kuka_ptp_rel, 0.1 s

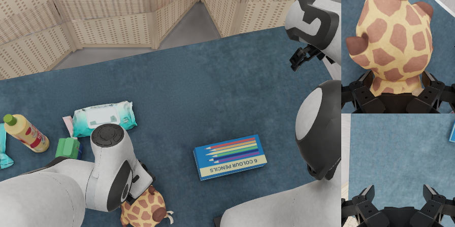R joints -5 -2 -32 -134 -1 133 89, 403 -546 207, 0 1 -100, -18 98 1, 85. L joints -33 -10 -10 -170 -19 149 76, 192 59 65, -21 2 -98, -53 83 14, 85. Camera 15 -20 1012, 38 -10 -92, -26 -97 0

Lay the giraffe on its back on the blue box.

L: PTP_REL {A1 -0.04, A2 -0.17, A3 -0.04, A4 -0.07, A5 -0.04, A6 -0.05, A7 -0.07}
